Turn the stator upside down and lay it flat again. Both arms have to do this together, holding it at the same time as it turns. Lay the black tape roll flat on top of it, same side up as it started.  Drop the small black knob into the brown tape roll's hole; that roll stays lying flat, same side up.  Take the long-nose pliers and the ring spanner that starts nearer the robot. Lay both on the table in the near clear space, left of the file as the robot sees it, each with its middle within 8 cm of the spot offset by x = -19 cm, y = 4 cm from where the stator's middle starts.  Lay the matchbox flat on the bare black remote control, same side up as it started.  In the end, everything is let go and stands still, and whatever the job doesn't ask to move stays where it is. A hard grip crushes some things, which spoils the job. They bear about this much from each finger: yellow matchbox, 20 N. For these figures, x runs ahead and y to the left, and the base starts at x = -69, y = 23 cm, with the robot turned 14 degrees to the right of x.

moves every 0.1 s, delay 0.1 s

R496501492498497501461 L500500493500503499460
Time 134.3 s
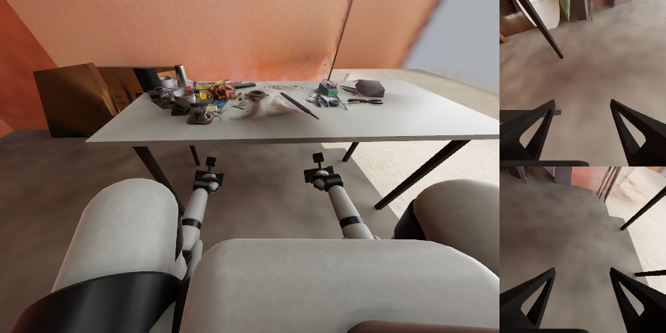C545 R589651390516562577597475500089e577603268 L447658386488566574598519499089e455604267

R492501484497494501461 L500500485499506499460
R486505470495490502475 L500502472498510498473
R480510459492486504500 L501506462497513496493
R477513448490483504500 L501507451496517495500
R476512444489482503500 L498505446495519496500
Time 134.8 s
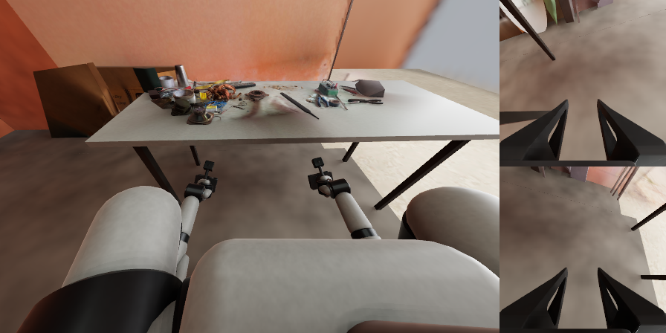C545 R582653375499569573596480520049e585602257 L448657373506567574597515479046e446603255

R474512442489481503500 L499504445496520496500
R474511443489481504500 L503504445496521495500
R472510444489480502500 L503503443496522494500
R472508447489480500500 L504501444497523494500
R464505451489478498500 L504497450498525495500
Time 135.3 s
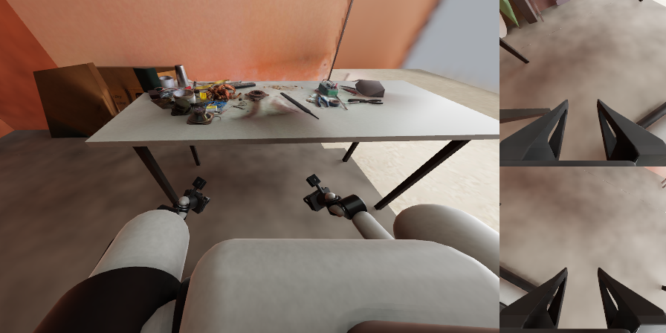C545 R569657348474580554583490554049e598596244 L447657347537569562583506444046e431595234

R457504453488476496500 L506494454498526494500
R454501461489474492500 L505489462499525494500
R456495472492474489500 L504487466499525493500
R455488484495474488500 L502487469500525494500
R454487489496475487500 L501486472501524494500
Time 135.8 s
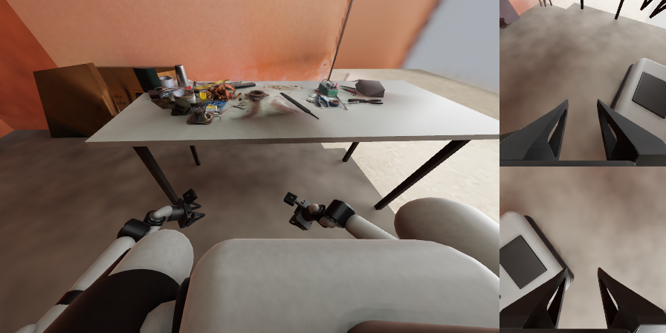C545 R543660325468593521549497587049e605586253 L448651328567564537548500412046e422586227

R453487494496476487500 L502483475501524493500
R450487498497475487500e475485566 L501481478501524493500e495496507
R454486501498477488500e470484563 L500482483502521495500e496498509
R459486504499480489500 L500481489503517495500
R469489504500486493500 L501486491502513495500
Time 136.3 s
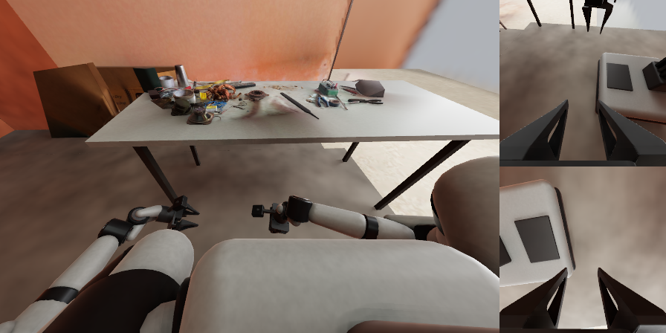C545 R522657317486599501508500600049e596580278 L449643317582557507510499400046e419582229

R475491502499490496500 L500490494501509497500
R489496502500496497500 L502495496500504497500
R496498502 L502497499e495494504
R499498502 L502498500e495494503
L502498500
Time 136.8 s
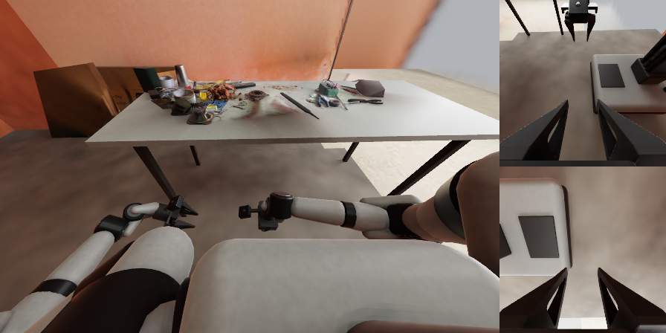C545 R515655317490599499500501600049e589578287 L448641315583556501501500400046e418581232

L502499500
L502499501
hold
hold
hold
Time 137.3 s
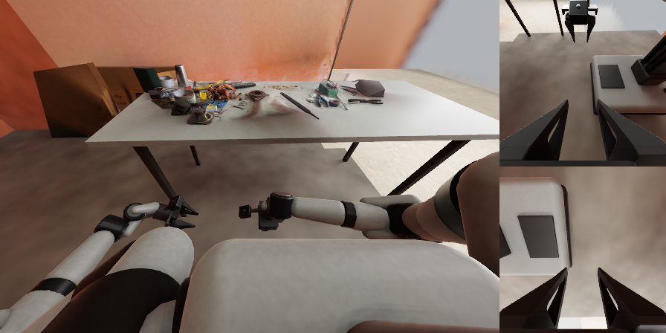C545 R515655318490600500500500600049e589577287 L449641315584555501501500400046e417579232

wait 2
R500493500e500492500 L500493500e500493500
R500486500e500485500 L500486499e500486500
R498481501e500481499 L500482499e501481500
R498478499e499478498 L501478500e502478501
R498478499e499477497 L501479500e504478502
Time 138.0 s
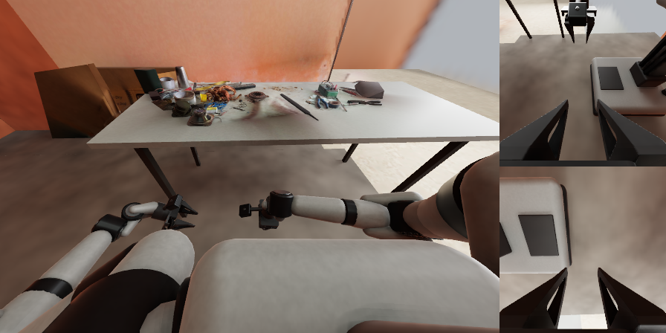C546 R518650316491600501501500600049e591572285 L451635314584554501501500400046e418575231

R499478499e499476496 L501479500e504477502
R498478499e499476497 L499479500e503476502
R499479499e499476496 L499480500e504477502
R499478499e499475496 L500477501e505476502
R499478499e499475496 L499478500e504476501
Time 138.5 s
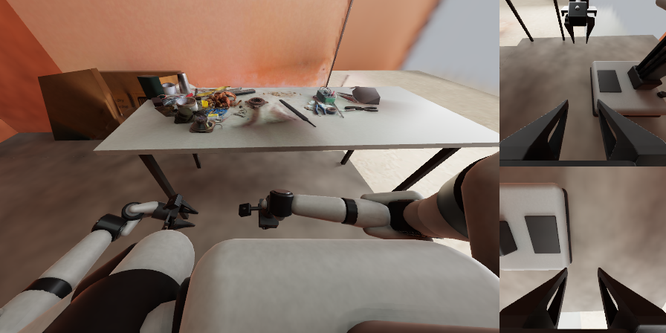C545 R516652318491600501500499600049e589575288 L450637315584553501501500400046e416577232

R499480499e499476495 L500479500e505477502
R499478499e499475495 L501478500e505476502
R499478498e499475496 L500478500e504476502
R499478498e499476497 L497480500e503476501
R499479500e499477496 L499481499e504478502
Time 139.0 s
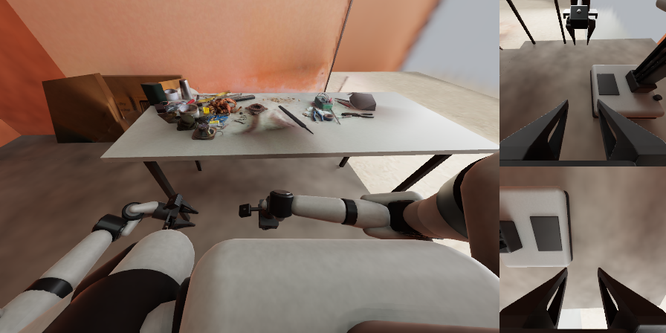C545 R516652316491600501503500600049e589575284 L450637315585553500499500400046e415577232

R499478499e499476496 L500479499e504477501
R498478498e499476496 L498480499e504476501
R498479499e499477496 L499482499e504477502
R499478499e499475496 L500479500e505476502
R499478498e499475496 L498479500e504476501
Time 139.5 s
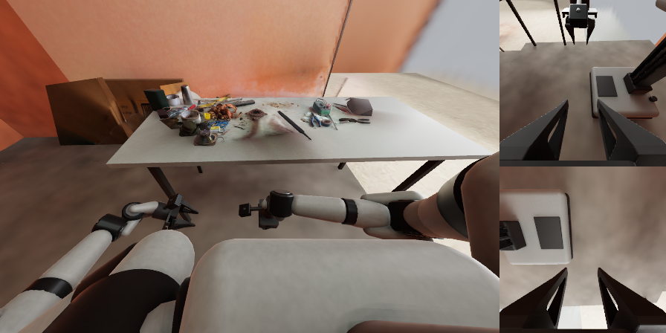C546 R518651314491600501501499600049e591574284 L452637312585553501501500400046e418577229

R499479499e499476496 L499480499e504477502
R499478499e499475495 L501479499e505476502
R499478499e499475496 L499478500e504476502
R499478499e499476497 L498479500501501503500e503476501
R499479500e499477496 L499481499500502503500e504477502
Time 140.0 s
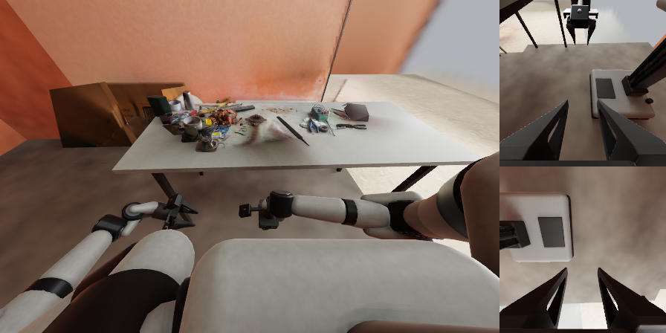C546 R515651316491600500501500600049e588573286 L448636314585553501501500400046e415576231

R499478499e499476496 L500479500e504477502
R499478498e499476496 L499480499e504476501
R498479499e499477496 L499481499e504477501
R499478499e499475496 L500479499e505476501
R499477499e499475496 L499480499e504476501
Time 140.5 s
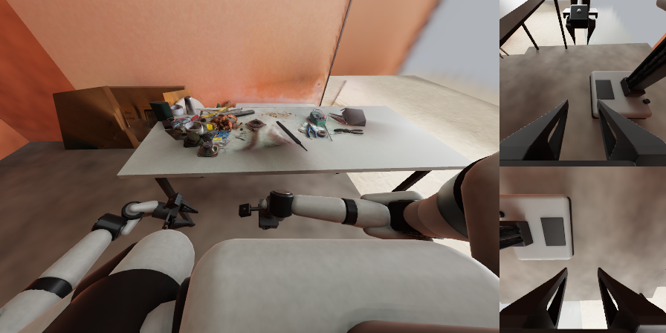C546 R516651320491600501501499600049e589573289 L450636318585553501501500400046e415576235

R499479499e499476496 L499481498e504477501
R499478498e499475495 L500480499e505475502
R498477499e499475496 L498479500e504476502
R499478499e499476497 L497480499e503476501
R499479500e499477496 L499481498e504477501
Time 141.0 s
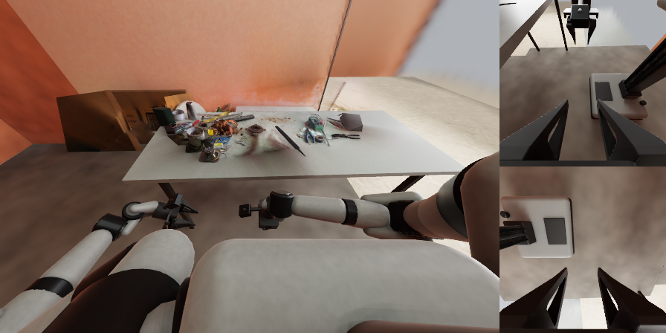C546 R516653316491600501499499600049e589575287 L449638314584554503503501400046e417578229

R499478499e499476496 L501480498e504476501
R498478498e499476497 L499480499e504476501
R498479499e499476496 L499481499e504477501
R499478499e499475496 L500479499e505476501
R499478499e499475496 L498479499e504476501
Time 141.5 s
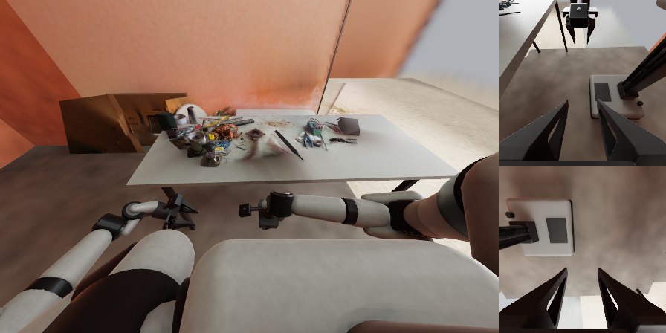C546 R516652317491600500500500600049e590575287 L450637315584553501502500400046e417577231

R499479500e499476495 L500480499e505477501
R499478499e499475495 L501478500e505476502
R499478498e499475496 L499478500e504476501
R499478498e499476497 L497480499e503476501
R499479500e499477496 L499482498e504477501
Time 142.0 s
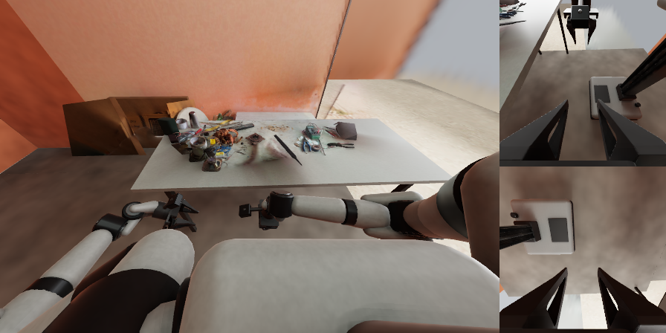C546 R517652312491600500501500600049e591574282 L451637310585553502502500400046e417577227

R498478499e499476496 L500480498e504476501
R499478498e499476496 L498479499e503476501
R499479499e499476496 L499481499e504477501
R498477499e499475496 L501478499e505476501
R498477499e499475496 L499479499e504476501
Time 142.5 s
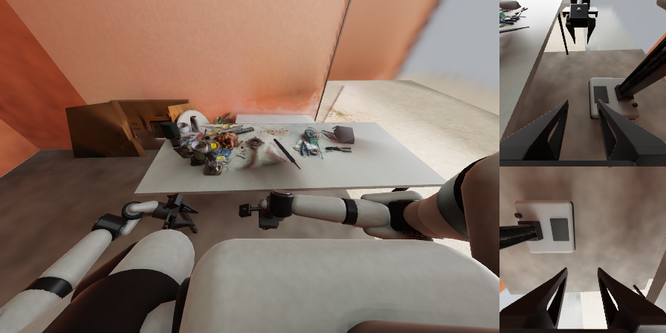C545 R514653317491600501501500600049e587575286 L448638316585553501501500400046e413578232

R499478499e499476497 L497480499e503476501
R499479500e499477497 L499482498e503477501
R498477499e499476496 L500479499e504476501
R498478499e499476497 L499480499e503477501
R499485500e499483496 L499487499e504483501
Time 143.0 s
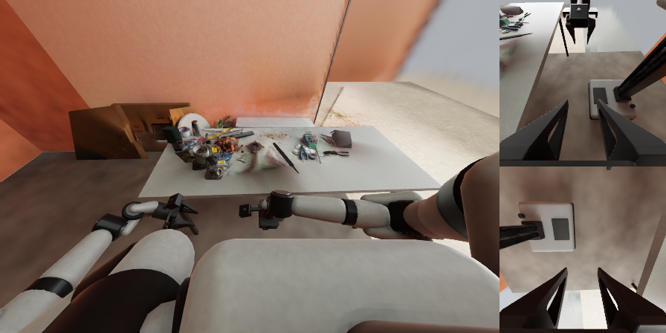C546 R517653315491600501499499600049e591576285 L450638312584554502502500400046e418578228

R499490499e499488496 L500492499e504489501
R499496499e499494496 L500497499e504495501
R498498499e499495496 Le505497501
R498498499e499496496 Le504497501
R499498499e499496496 Le504497501
Re499496496
R498498499
R499499499
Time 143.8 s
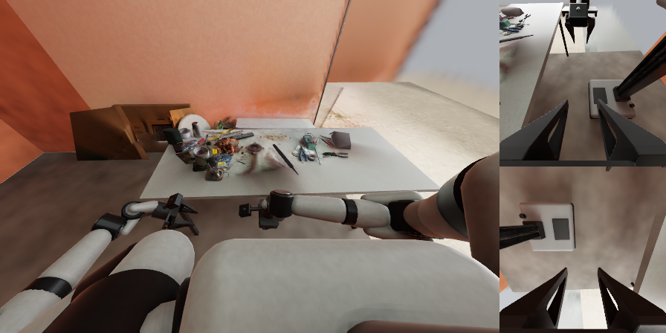C546 R517654317491600501500499600049e590577286 L450639314584554501501500400046e417579231

Re499496496
Re499496496
Re499496496
Re499495496
Re499495496
Re499496496
Re499496496
Re499495496
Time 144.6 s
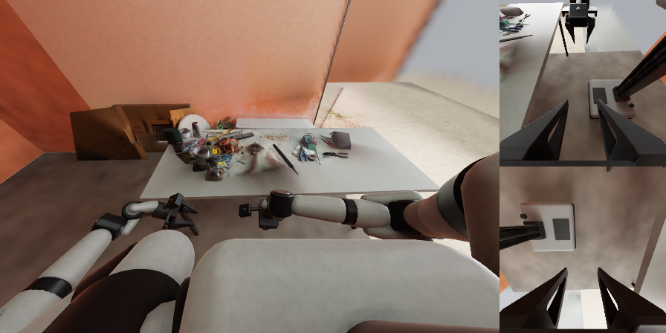C546 R517654316491600500501500600049e590577287 L450639314584554501501500400046e416579231

Re499495496
B505501499
B510503497
B514505496
B517506495
B518507494
B519506494
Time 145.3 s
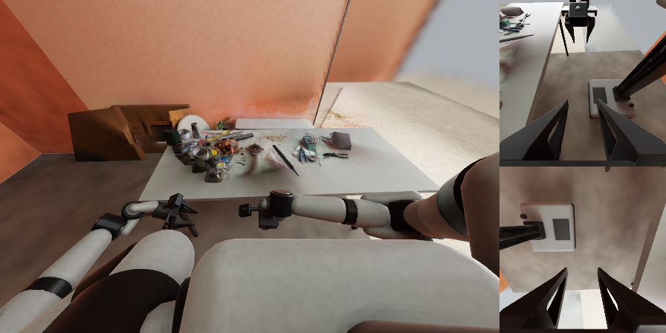C546 R516654318491600500501500600049e589577287 L450639316584554500500500400047e415579233

B519506495
B519506495
B518507495
B518507495
B518507494
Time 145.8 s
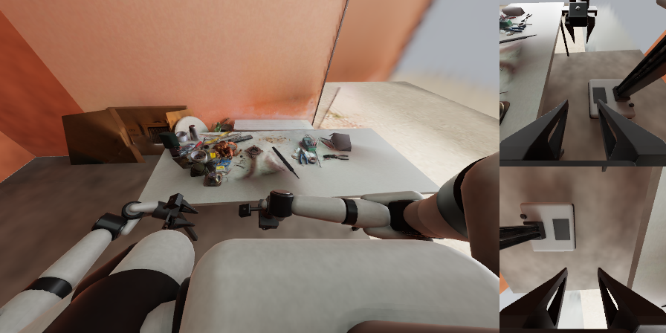C546 R517651319491600500501500600049e591574288 L451637317584554500500500400047e417577233

B518507494
B518507495
B518507495
B518507495
B519506494
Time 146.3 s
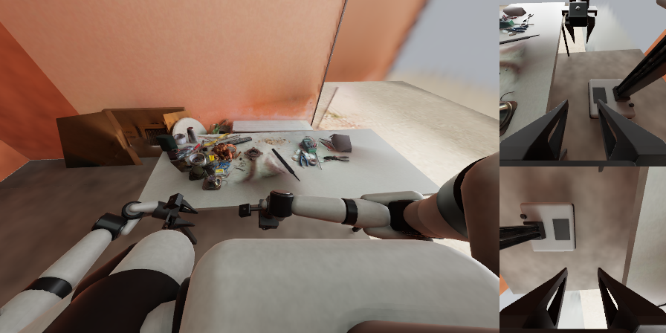C545 R515656316491600500502500600049e588579285 L449642315584554499499500400047e414582232

B519506494
B519506494
B519507494
B518507495
B518507495
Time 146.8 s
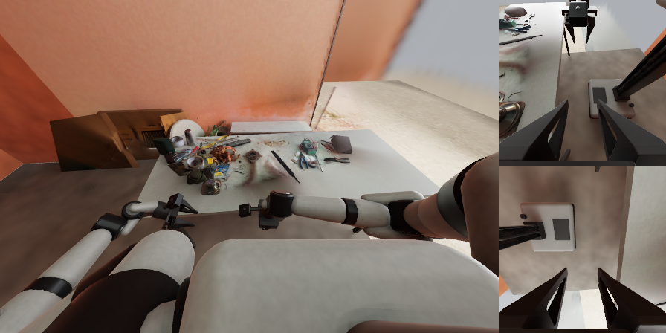C546 R515651322491600500501500600049e588574291 L449637320584554500500500400047e415577237

B518507495
B518507495
B518507495
B518507494
B518506494
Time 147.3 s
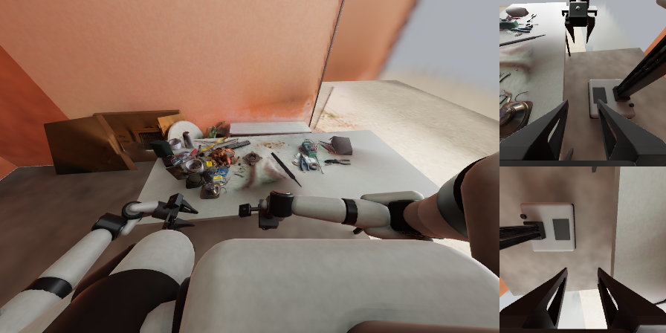C546 R514654316491600500501500600049e588576286 L448639314584554500500500400047e414579231

B519506495
B519506495
B519507495
B518507494
B518507494
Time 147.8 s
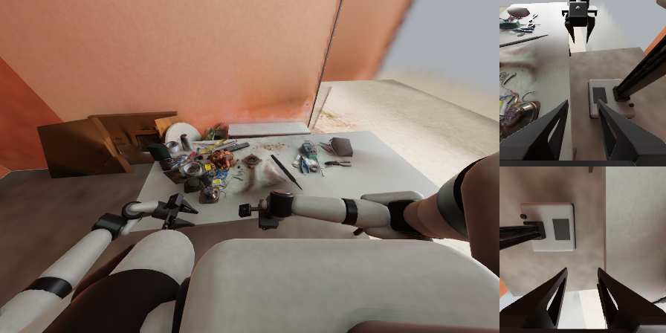C546 R516655316491600500502500600049e589578284 L450640314584554500499500400047e415580231

B518507494
B518507495
B518507495
B518507495
B518507494
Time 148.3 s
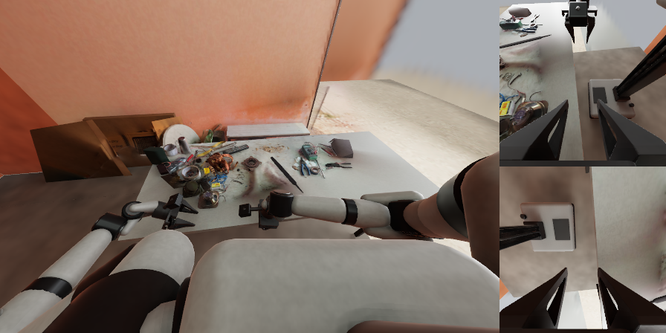C546 R515653320491600500502500600049e588576288 L449639318584554499499500400047e414579236

B518507494
B519507495
B519506495
B519506495
B518506494
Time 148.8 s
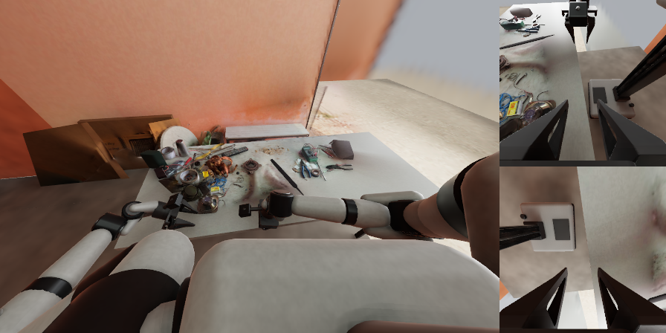C545 R517653318491600500501500600049e590576288 L450638316584554500500500400047e416578233

B518507494
B518507495
B518507495
B518507495
B518507494
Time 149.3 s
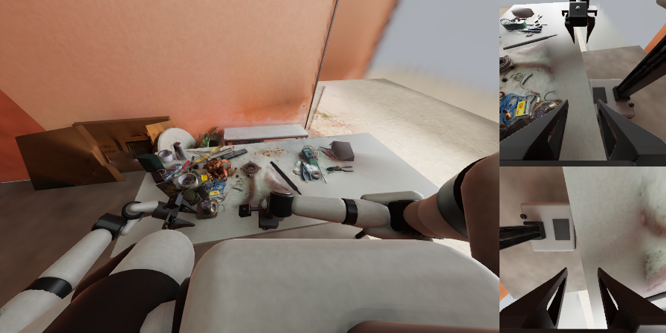C546 R520653315491600500500500600049e593576285 L454638313584554501501500400047e420578229

B518507494
B518507495
B518507495
B518507495
B518507494
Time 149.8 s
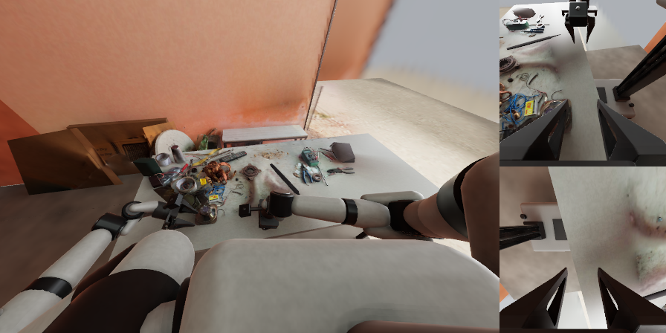C545 R516652319491600500501500600049e590575288 L450637317584554500500500400047e416577233

B519507494
B519507494
B519506495
B518506495
B518506495
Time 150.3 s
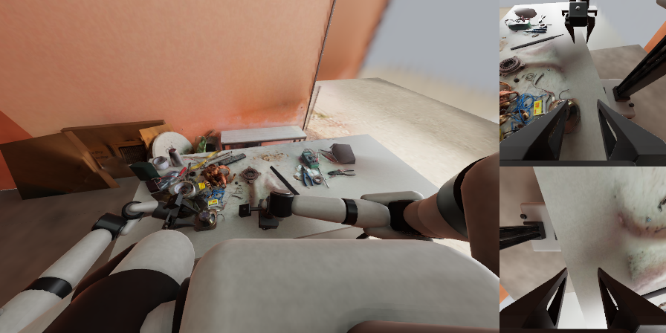C546 R514657316491600500500500600049e587580286 L448642313584554501501500400047e414582229

B518507495
B518507494
B518507494
B518507495
B518507495
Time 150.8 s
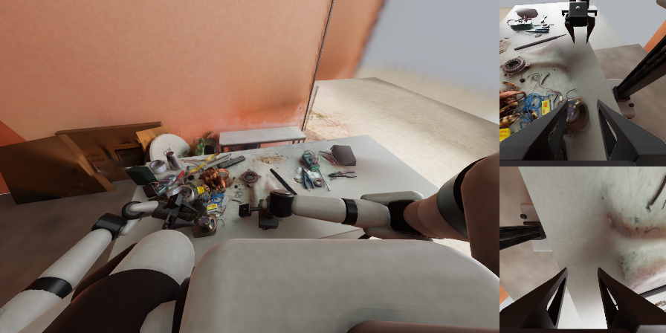C546 R517654318491600500501500600049e591577288 L451640316584554500500500400047e417580233

B518507495
B518507494
B518507494
B518507495
B518507494
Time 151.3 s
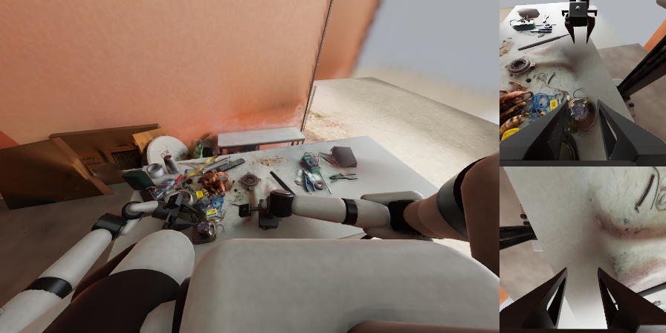C546 R519654316491600500500500600049e592577286 L453640314584554501501500400047e419580230

B518507495
B518507495
B519507495
B518507494
B518507494
